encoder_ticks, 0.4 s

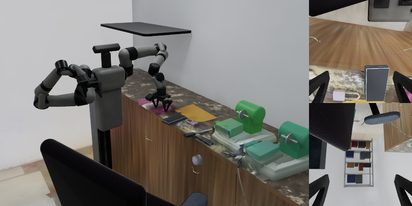R joints 45 74 125 -139 17 -68 -80, 318 -255 308, 79 -1 -61, 1 100 -1, 89. L joints -80 80 -76 -143 7 53 -69, 342 185 148, -1 0 -100, -100 0 1, 89. Torso joints 669. Base. Camera 1629 -921 801, -73 60 -34, 63 77 0
2565,2885,3467,471,2239,1270,1133,89,1142,2953,1180,418,2132,2652,1261,89,669,0,0,2048

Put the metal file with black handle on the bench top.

2565,2885,3467,471,2239,1270,1133,89,1175,2898,1221,597,2107,2534,1228,72,669,0,0,2048
